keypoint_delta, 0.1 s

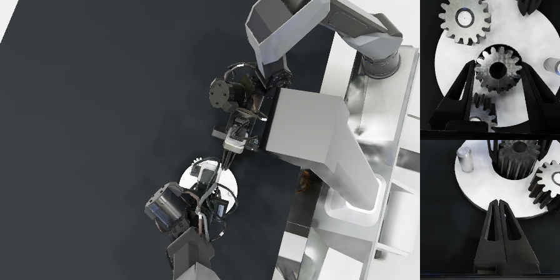R 36 887 92, -31 45 -84, -94 -1 34, 0. L -8 880 37, 14 86 48, 96 1 -29, 42. Camera 905, 0 99 17, 100 0 0

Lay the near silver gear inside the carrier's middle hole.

R501501500500504501500504502 L501504499491500502510501497
